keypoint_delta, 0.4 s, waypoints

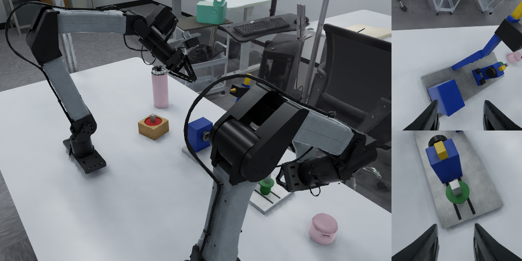R 225 568 626, -32 72 61, 93 13 34, 37. L -14 452 961, 73 66 -18, 21 -47 -86, 45. Camera 692, 0 56 83, 100 0 0

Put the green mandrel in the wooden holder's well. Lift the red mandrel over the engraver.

R511523533479487490456471515 L438564489455578591386541577
